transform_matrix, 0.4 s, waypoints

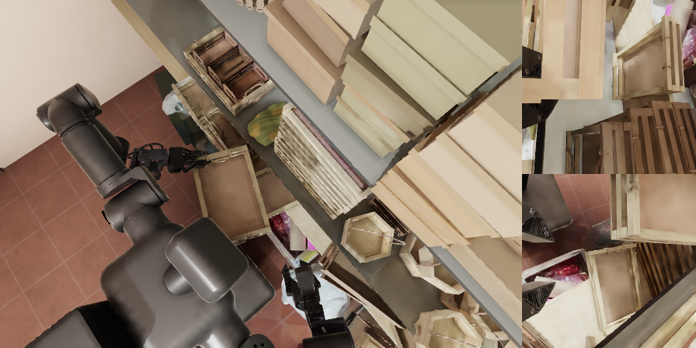R 242 -162 420, 24 54 -81, 91 -41 0, 46. L 250 348 385, 78 -36 -51, 38 92 -7, 17. Camera 156 -89 1531, 18 22 -96, 78 -63 0
right matrix: 0.330 0.912 0.244 0.242 0.738 -0.410 0.536 -0.162 0.588 0.003 -0.809 0.420; gripper: 0.046
left matrix: -0.497 0.379 0.781 0.250 0.139 0.923 -0.360 0.348 -0.857 -0.070 -0.511 0.385; gripper: 0.017

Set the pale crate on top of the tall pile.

right matrix: 0.330 0.912 0.243 0.242 0.738 -0.410 0.536 -0.162 0.588 0.002 -0.809 0.420
left matrix: -0.502 0.358 0.787 0.275 0.156 0.933 -0.325 0.453 -0.851 -0.040 -0.524 0.505; gripper: 0.000
